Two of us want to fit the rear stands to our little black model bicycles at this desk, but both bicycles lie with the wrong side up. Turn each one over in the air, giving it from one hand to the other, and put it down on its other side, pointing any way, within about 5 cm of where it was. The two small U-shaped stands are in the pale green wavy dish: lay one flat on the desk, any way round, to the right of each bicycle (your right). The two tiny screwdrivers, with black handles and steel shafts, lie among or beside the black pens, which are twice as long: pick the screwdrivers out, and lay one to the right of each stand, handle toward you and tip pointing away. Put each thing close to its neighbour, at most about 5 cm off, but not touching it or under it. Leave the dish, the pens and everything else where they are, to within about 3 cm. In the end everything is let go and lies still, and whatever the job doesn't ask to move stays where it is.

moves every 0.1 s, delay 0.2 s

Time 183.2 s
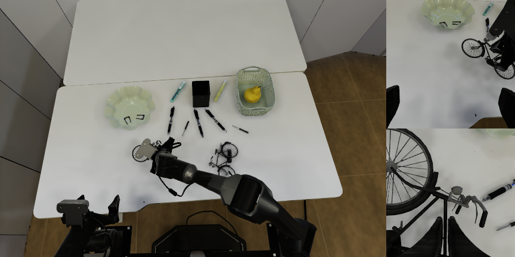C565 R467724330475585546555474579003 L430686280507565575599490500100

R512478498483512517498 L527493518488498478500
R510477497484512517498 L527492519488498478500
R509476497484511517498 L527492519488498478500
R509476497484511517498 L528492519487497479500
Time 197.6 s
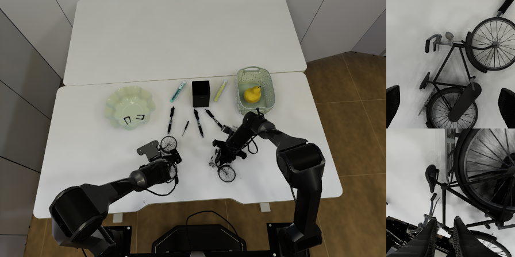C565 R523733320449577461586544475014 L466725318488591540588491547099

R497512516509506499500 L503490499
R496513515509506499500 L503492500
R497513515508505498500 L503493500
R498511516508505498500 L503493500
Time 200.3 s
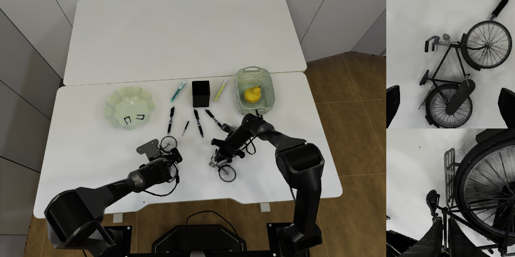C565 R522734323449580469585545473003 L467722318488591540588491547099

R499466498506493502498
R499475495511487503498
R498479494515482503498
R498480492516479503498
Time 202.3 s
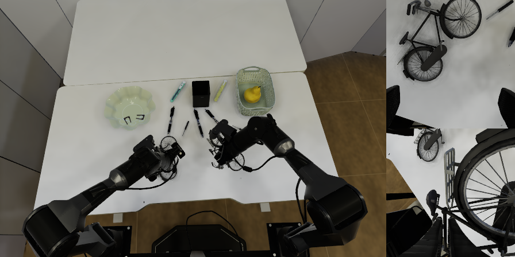C565 R519699314451587491547535581003 L478705311524594523574467559099

R497481496520480504498 L518469491490496478500
R497481496520480503498 L517469491490497477500
R496480496520481503498 L517468491490497477500
R496480495520481503498 L517468491490497477500
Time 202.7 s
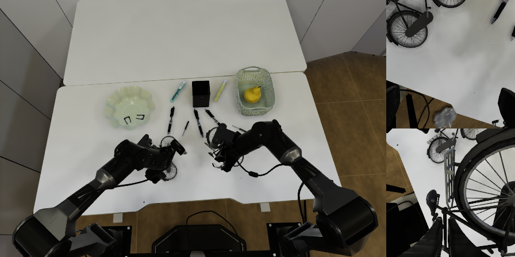C565 R518694312449586496530522593003 L483697308543589516563458566099

R497481495520481503498 L517468492490497477500
R497481496520481503498 L517468492490497477500
R496480496520481503498 L517467493490497477500
R496479495520481503498 L516467493490498477500
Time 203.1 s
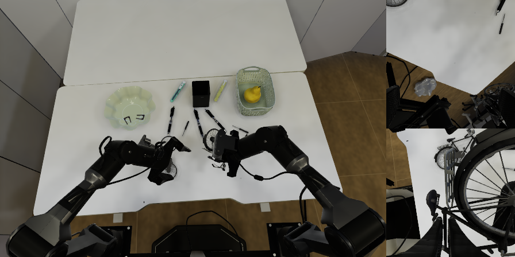C565 R517688309446584501509504600003 L489687305564576509548451573099

R495479495520481503498 L515467493490498476500
R495479494520482504498 L514468493490498476500
R495479494520482504498 L513470493490498476500
R494479494519482504498 L512471493489498477500
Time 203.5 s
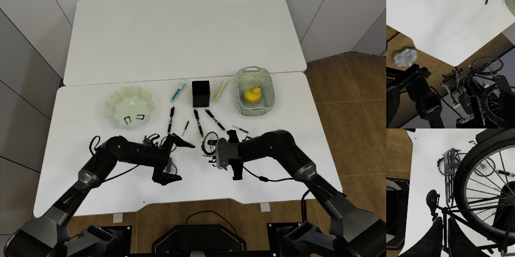C565 R517682307443582506487484598003 L495676303582558504532448579099

R494478494519482504498 L510471493489498477500
R493478494519482504498 L509471494489499477500
R493478493520482505498 L509471494489499477500
R493478493520482505498 L508471495489499477500
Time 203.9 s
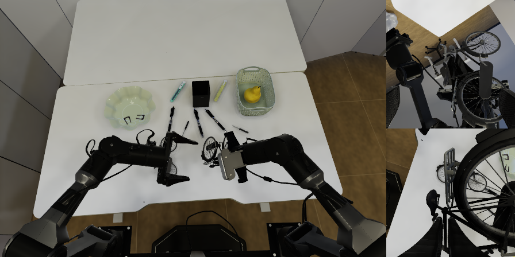C565 R516677304439579509469466589003 L499667301593536501518451585099

R494481495517486504498 L505481498492499484500
R495484496514489503498 L502491500495499491500
R495486497511491503498 L500499502498499496500
R495486498510492503498 L499503502
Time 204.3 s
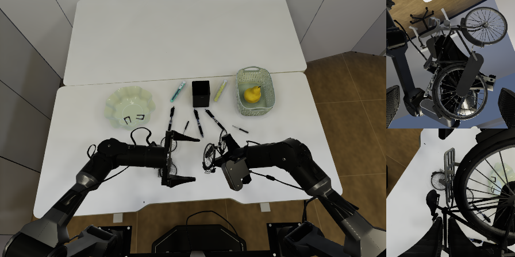C565 R515672302435575511455450574003 L502659299599517500508455589099

R496488498508494503498 L499503501
R496490500506496503498 L499503501
R497492501504498503498 L499503501
R497493501503500503498 L499502502
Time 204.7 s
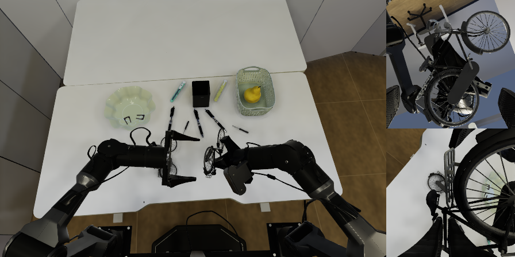C565 R514670301434574512450445566003 L502659299599516500507455589099

R497493502502500503498 L500501501
R497494502502501503498 L500501501
R498495501
R499497501
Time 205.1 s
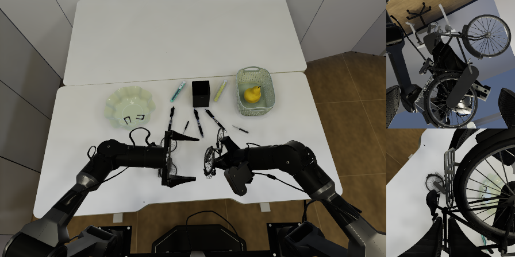C565 R514669301432573512450443565003 L502659299599515500507455589099

hold
hold
hold
hold
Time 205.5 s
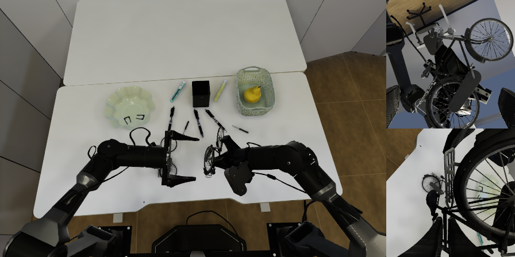C565 R513668301431572514452441565003 L502659300599515500507455589099

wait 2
L510502500500499499500
L519503499500499497500
L517503500
L517503502
L517503502501497500500
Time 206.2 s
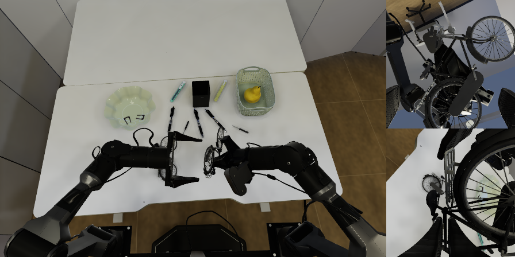C565 R513668301432572514452441565003 L505660299599513500506456589099

L516503502
L515502503
L513501503
L512500502502499501500
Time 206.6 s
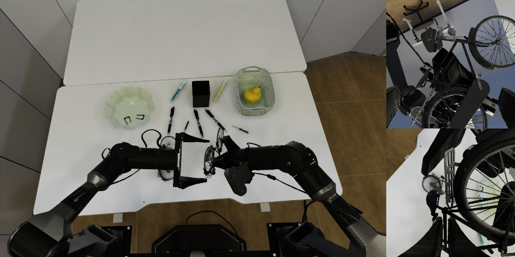C565 R513668301432572514452441565003 L510661299599512501505456590099

L510498503
L510497503503500501500
L510496503503500501500
L510496503503500501500
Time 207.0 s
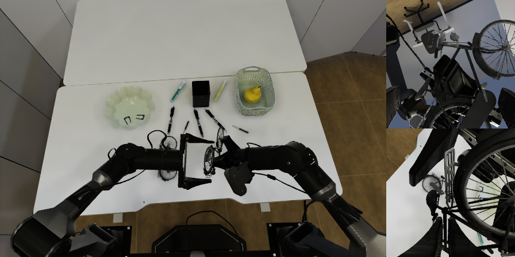C565 R513668301432572514452441565003 L513662299599514501505456590099

L507497502503500501500
L505497502
L503497502
L503497502
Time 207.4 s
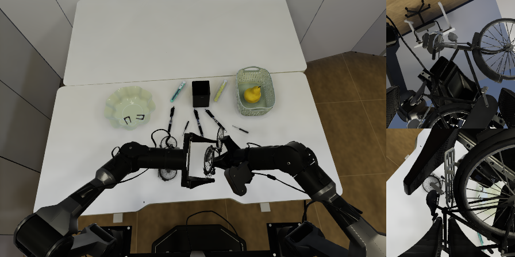C565 R513668301432572514452441565003 L515662299599514500506456589099

L502497502
L502497502
L502498501
hold
hold
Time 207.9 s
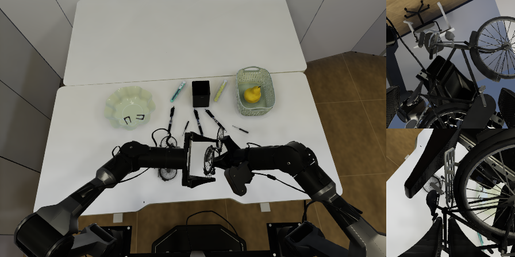C565 R513668301432572514452441565003 L515662300599514501506454589099

hold
hold
L500499500500500500460
L500499500500500500460
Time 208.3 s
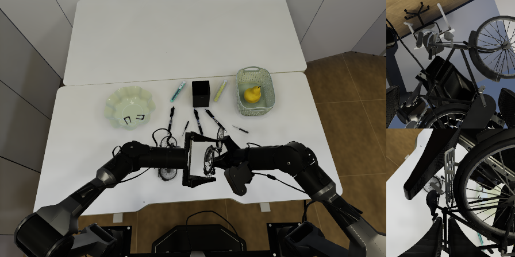C565 R513668301432572514452441565003 L515662300599515501506454588099

L500499500500500500460
L500500500500500500460
L500500500500500500460
L500500500500500500460
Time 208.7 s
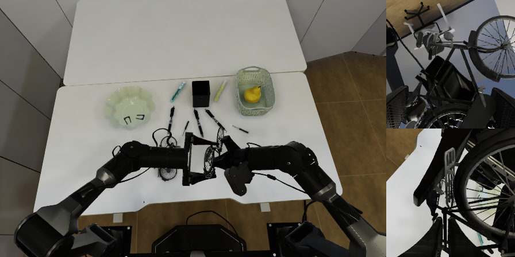C565 R513668301431572514452441565003 L515662300599515501506454588081

R500500500500500500514
R500500500500500499513
R500500500500500499509
hold
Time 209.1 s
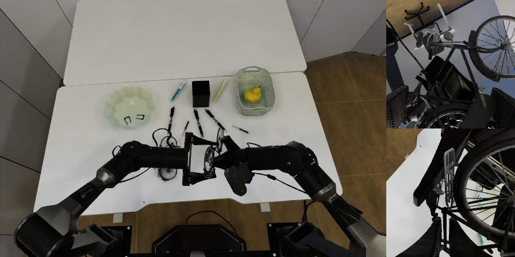C565 R513668301431571514452441565014 L515662300599515501506453588081

hold
hold
R507493499
R514486497
R522477494
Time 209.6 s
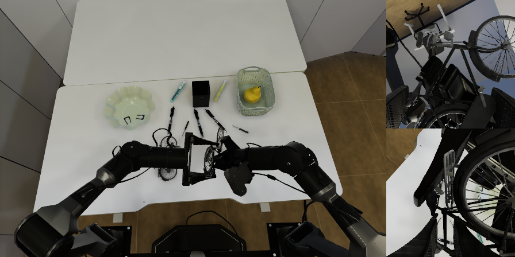C565 R514667301432572514451441565014 L515662300599515501506453588081

R529472493
R529479505499505501500
R527488516500511502500
R524494525500515503500 L501503501504502500490
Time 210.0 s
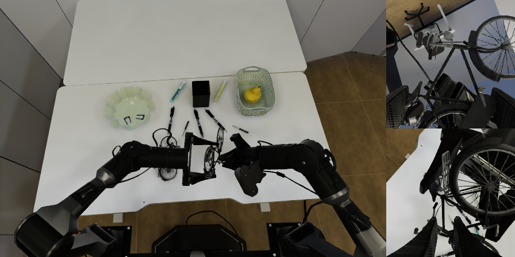C565 R521660300432572515453441565014 L515662300599515501506453588081

R524495528501516503500 L503507502509504501490
R524495530501518503500 L504512504516508501490
R525495531501518504500 L505513504520511502490
R525495531501519504500 L505515505523512502490
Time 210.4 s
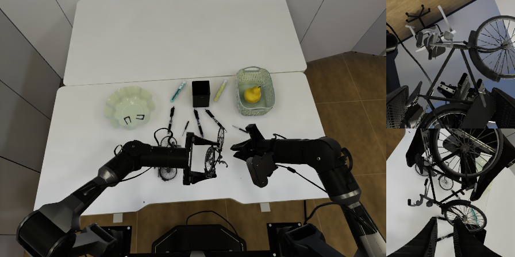C565 R528658309434570527465439571014 L516665301599517499510448585081

R526495532501519504500 L504516506524512501490
R518496522500513503500 L504517506524513501490
R511499513500507502500 L504518506524513501490
R505500506500503501500 L503518507524513500490
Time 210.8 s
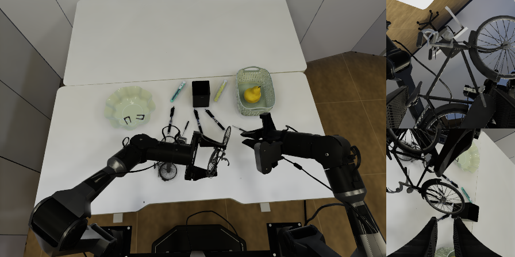C565 R535656317437567540481437575014 L519671303597521490522430568081

R503501505 L503518507524513500490
R503501504 L502518507523513500490
R503502504 L502518507523513500490
R502502503 L502518507523513499490
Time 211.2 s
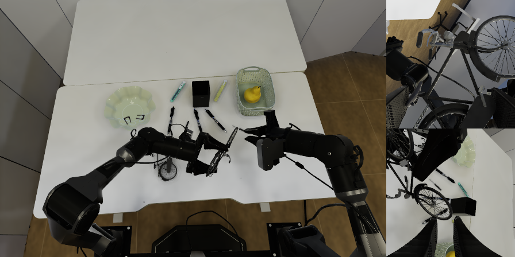C565 R536656318438566541483437576014 L521678306595527481532416543081

R500502502 L502519507524513499490
R500502501 L502519507523513499490
R500502500 L501519507523514499490
L501519508523514499490
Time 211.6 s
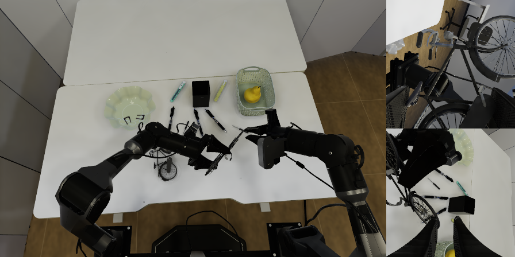C565 R537656319438566542484437576014 L522684309592532476536409520081

L501519508523514499490
L501519508523514499490
L501519508523514499490
L501520508522514499490
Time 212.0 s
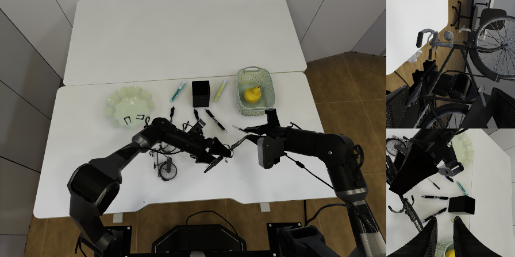C565 R537656319438566542484437576014 L524691312588538471538408492081

L501520507522515498490
L502520507522515498490
L502520506522516498490
L502519506522516499490
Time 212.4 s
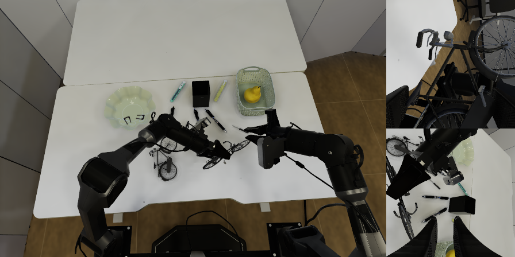C565 R537656319438566542484437576014 L524698315584545468534412466081

L502519506522516499490
L502520506522516498490
L503520507522516498490
L503521508522515498490
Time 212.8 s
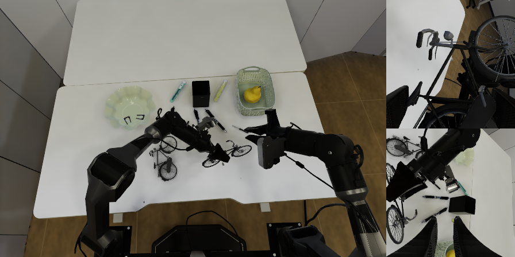C565 R537656319438566542484437576014 L526705318578552466525423442081

L503521510522515499490
L503520511522515499490
L503520511522515499490
L503521511522515498490
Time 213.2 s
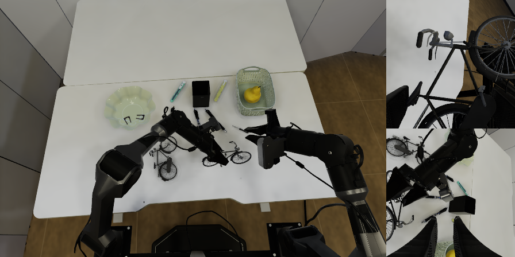C565 R537656319438566542484437576014 L527712320573558464512438423081

L503521512522515498490
L503521512522515498490
L503520511522515499490
L502520511522516499490
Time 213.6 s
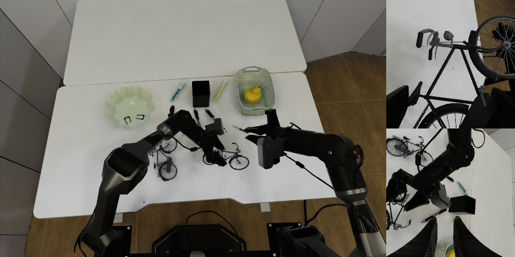C565 R537656319438566542484437576014 L528719323568565466497456410081

L502520511521516499490
L502520510521516499490
L502519510521516499490
L504518509515511499490
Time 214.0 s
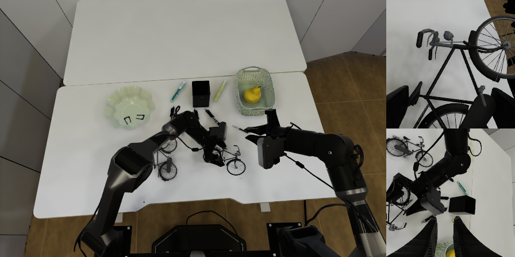C565 R537656319438566542484437576014 L529726325562571468479476405081

L505516508509506499490
L504513508505502500490
L503509507
L503507506
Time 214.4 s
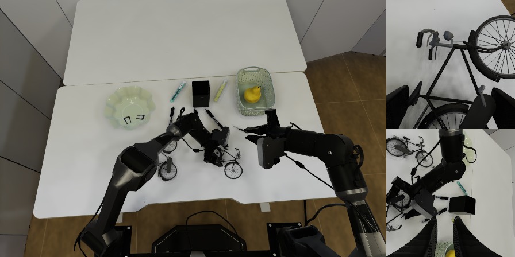C565 R537656319438566542484437576014 L530732327560574470470486406081

L502506505
L501507504
L501505504
L501504503
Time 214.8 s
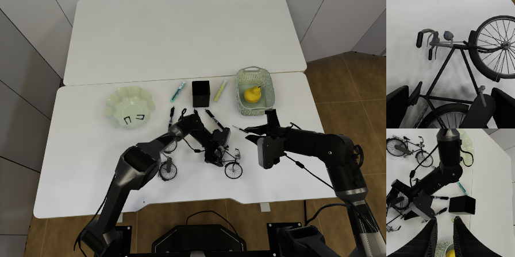C565 R537656319438566542484437576014 L530735327559575470469487406081

L501504503
L501502503
L501501503
L501501502
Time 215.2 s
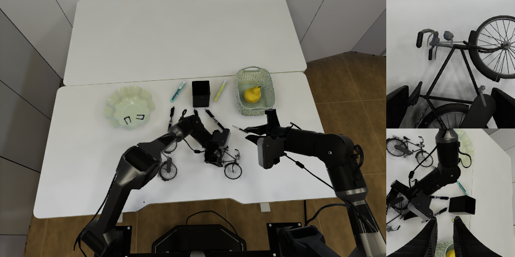C565 R537656319438566542484437576014 L530736327559575471469488406081

L501500502
L501500502
L501501502
L501500502
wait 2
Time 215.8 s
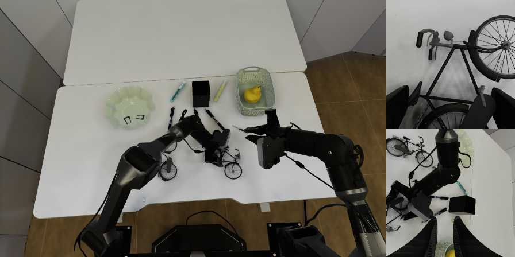C565 R537656319438566542484437576014 L531736328559575471469488406081

hold
L500500500500499500520
L499500500499500500520
L499500500499500500516
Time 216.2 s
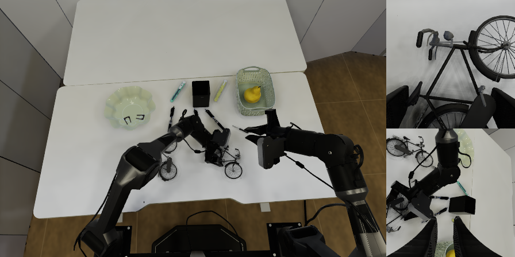C565 R537656319438566542484437576014 L531736328560575472470489405083

hold
hold
hold
hold
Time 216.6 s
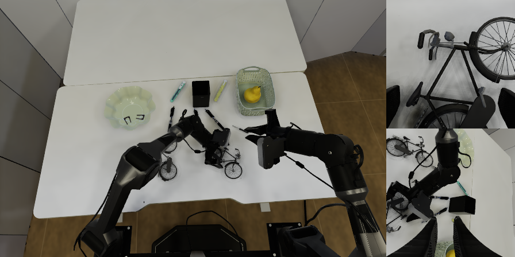C565 R537656319438566542484437576014 L531736328560575472470489405099

L495495501
L490489503
L487467506
L484445508
L476450514499493503483
L469465519497486506483
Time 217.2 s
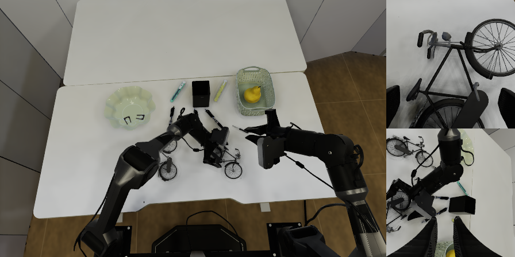C565 R537656319438566542484437576014 L528730329560574470469487406099

L463482523495481508473
L459492522493479510481
L458494521492478510473
L459493521493478510481
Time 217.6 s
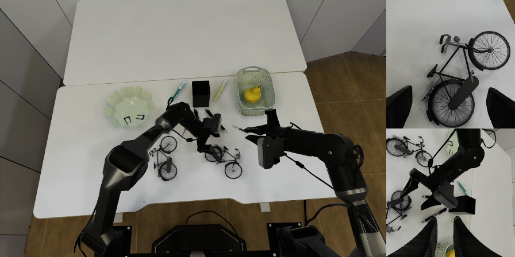C565 R537656319438566542484437576014 L517720337560577478491480402061

L459492521494478509473
L459492521494478509481
L458492521494478509473
L458492520495478509481
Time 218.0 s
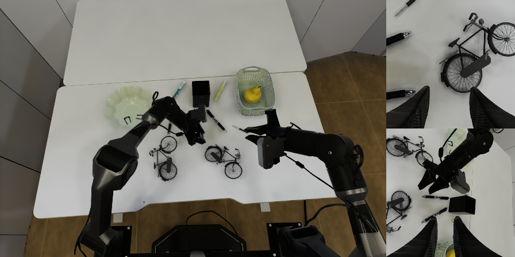C565 R537656319438566542484437576014 L506718343557581485513473405030

L457493519495477509490
L457493518495477508500
L457493518495477508500
L457493519495477508500
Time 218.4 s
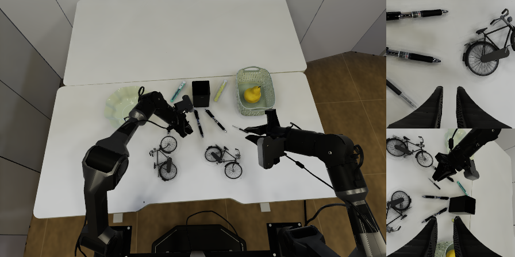C565 R537656319438566542484437576014 L493716350553585494539469413011

L456494518495477508500
L456494518495477508500
L456492518496477508500
L456491519497477508500
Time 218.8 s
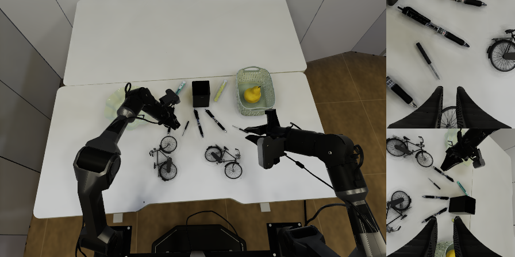C565 R537656319438566542484437576014 L479715355546589500562467429011

L456491519497476508500
L456492519497476508500
L456494519497476507500
L455496518498476507500
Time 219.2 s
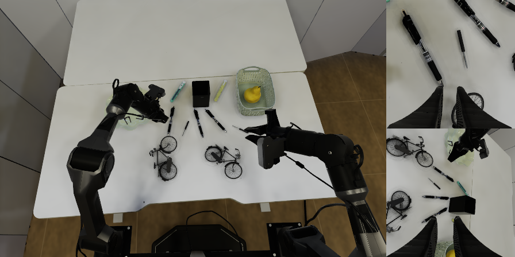C565 R537656319438566542484437576014 L466714360538592506581470449011

L456500517497476507500
L456503517497475508500
L457505517497475508500
L458508516496475508500
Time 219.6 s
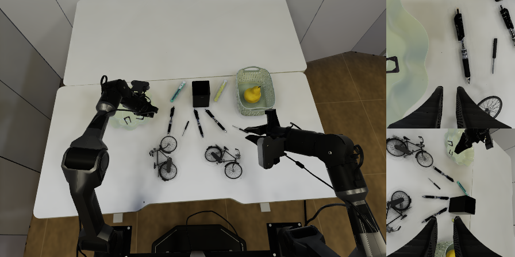C565 R537656319438566542484437576014 L452714365530595511593474474011

L460510514496475507500
L461512513496475507500
L463515512496475508500
L465517512496476508500
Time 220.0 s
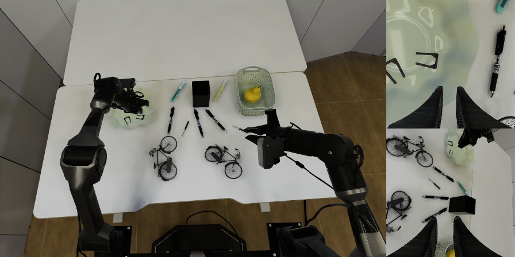C565 R537656319438566542484437576014 L440717369520597513598480502011

L470519510497477508500
L475519508497480508500
L480517506498483507500
L485510505499489505500
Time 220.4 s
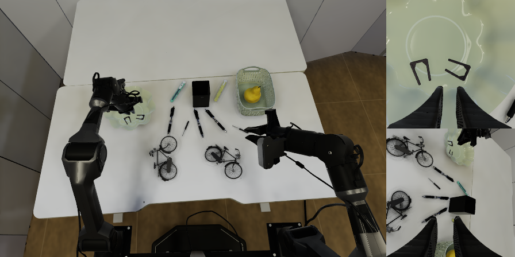C565 R537656319438566542484437576014 L431723371510599511595488528011

L490508504499494504500
L493508503499498503500
L494509502
L495509500499500502500
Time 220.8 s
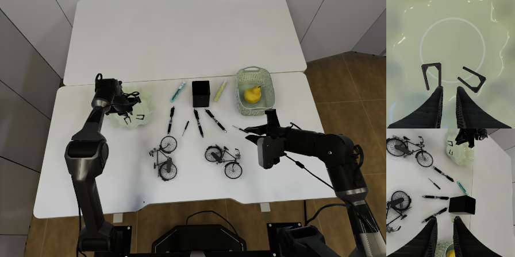C565 R537656319438566542484437576014 L429727372505599509593492536011

L495508500
L495509500498500502500
L495510499
L495508500
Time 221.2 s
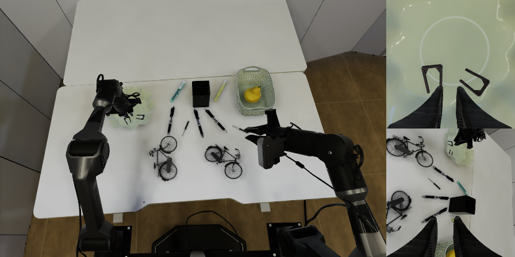C565 R537656319438566542484437576014 L429729371505600507593493536011

L495503501
L495501501
L495500501
L495500501
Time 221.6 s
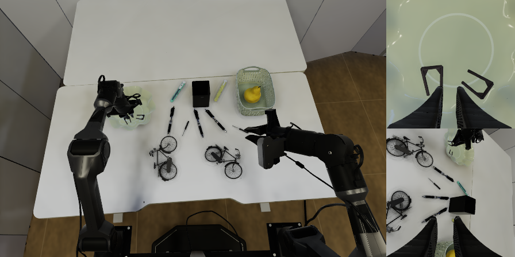C565 R537656319438566542484437576014 L429731371505600506593493537011

L495500501
L496500501
L497500501
hold
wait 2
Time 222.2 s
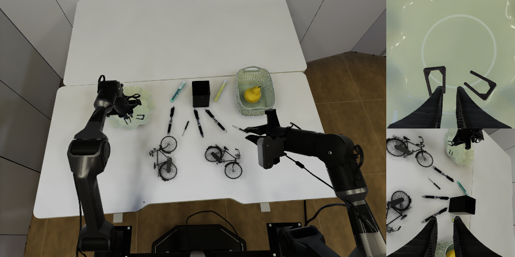C565 R537656319438566542484437576014 L428731371504600505593494536011

hold
L498507499498500501500
L496513499496500502500
L496517498496500502500
L498516497496500501500
L499513496496499501500
